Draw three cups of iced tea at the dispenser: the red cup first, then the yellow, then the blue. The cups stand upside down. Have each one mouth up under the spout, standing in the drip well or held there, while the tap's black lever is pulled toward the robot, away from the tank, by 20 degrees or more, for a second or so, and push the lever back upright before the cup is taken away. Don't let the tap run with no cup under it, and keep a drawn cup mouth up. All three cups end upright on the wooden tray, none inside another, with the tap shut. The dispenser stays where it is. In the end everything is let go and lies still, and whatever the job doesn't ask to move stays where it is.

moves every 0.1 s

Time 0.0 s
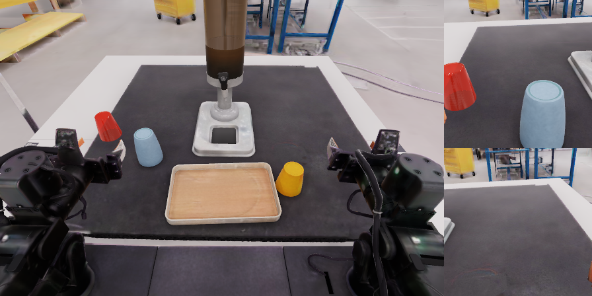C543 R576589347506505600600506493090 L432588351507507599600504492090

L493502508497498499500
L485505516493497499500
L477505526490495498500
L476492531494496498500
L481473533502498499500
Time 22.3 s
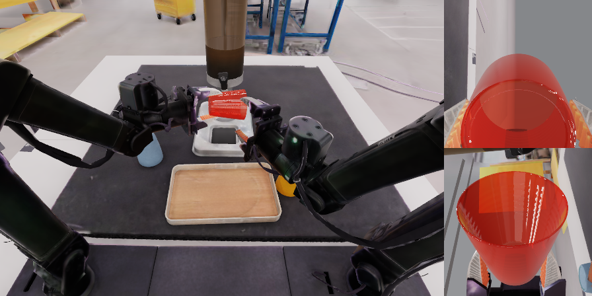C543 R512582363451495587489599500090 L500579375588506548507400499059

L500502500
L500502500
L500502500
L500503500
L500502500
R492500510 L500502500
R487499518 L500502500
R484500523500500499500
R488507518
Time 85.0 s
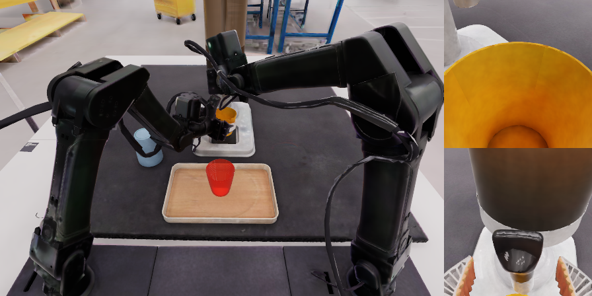C543 R503581409490541591599500512051 L507617409565531569573500431070

R497497516502498504500 L500505509
R497498514502498503500 L500505507
R498498514502497503500 L501504506
R498498513502497503500 L501504506
R498499513502497503500 L501504506501502501490
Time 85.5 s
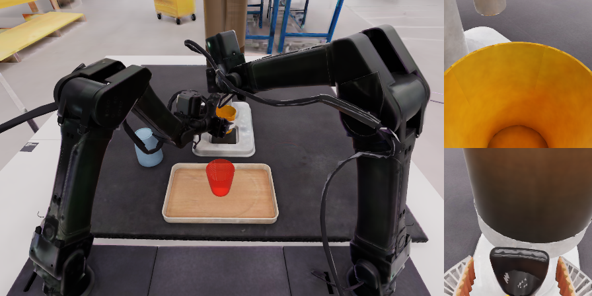C543 R502582413490541591599500511051 L507617413565531569573500431070

R498497511503498503500 L501504504
R498496508503498504500 L500504501
R498494506503498504500 L501502499
R498493506503498504500
R498493506503498504500
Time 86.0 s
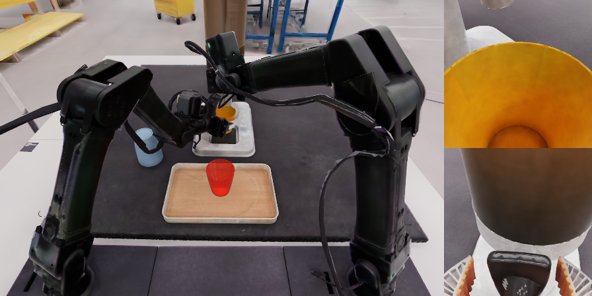C543 R502583414490541591599500512051 L507618414565531569572501431070

R498493506503497504500
R498494505502498503500
R499497504502498502500
R498499502
R498500500
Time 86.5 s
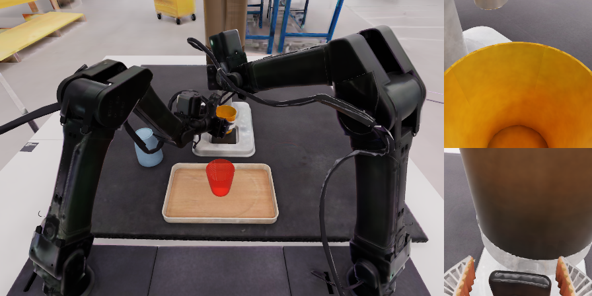C543 R502581416486538592599503514051 L507618413566531568571501430070

R500502499
R501503499
R501503499
R501503499
R501503499
R501503499
R501503499
R501503499
R501503499
R501503499
R501503499
R501503499
R501503499
R501503499
R501503499
R501502499
hold
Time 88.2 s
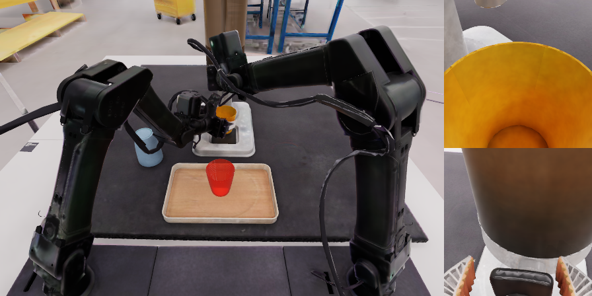C543 R502581416486538591599503514051 L507618413566531568571501430070

hold
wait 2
R500499500500500500495
R500499500500500500495
R500499500500500500495
R500500500499500500495
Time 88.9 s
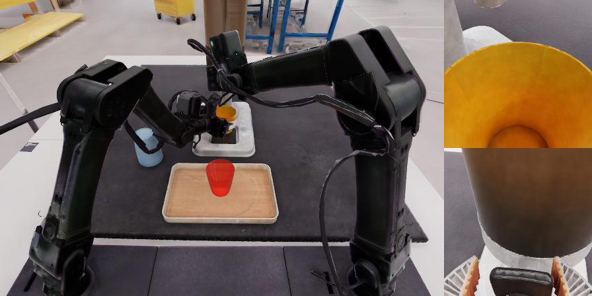C543 R502582416486538591599503514044 L507618413566531568571501430070

R500499500500500500495
R500499500500501500495
R500499500500501500495
R500500500499500500495
R500500500499500500495
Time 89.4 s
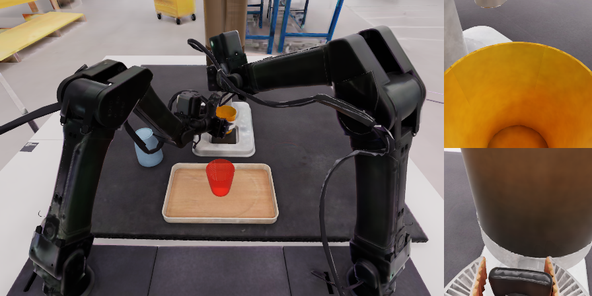C543 R502582416486538591599503514036 L507618413566531568571501430070

R499499500500500500495
R499499500500500500495
R498499500500500500495
R498498499500500500495
R498498500500500501495
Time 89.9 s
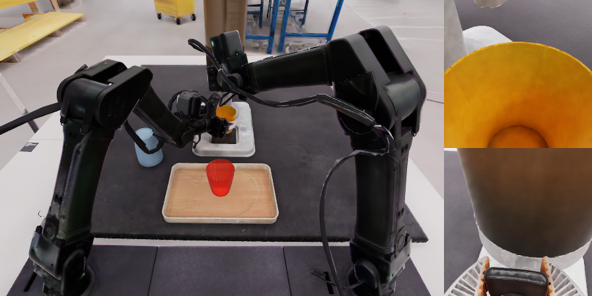C543 R502582416487538591599502514032 L507618413566531568571501430070

R499499500500500501508
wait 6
R499499498500500499500
R499499496
R500500493501500497500
R501501490501501495500
R501502489501501495500
R501503486501501493500
R501505484501501492500
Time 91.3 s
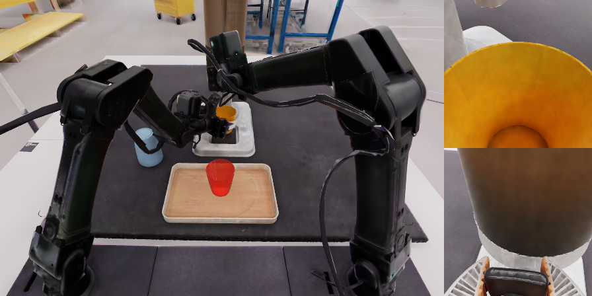C543 R502582416488538592599501513032 L507618413566531568571501430070

R501506482501500492500
R501506481500500492500
R501506482499499493500
R501505484499499494500
R500505485499499495500
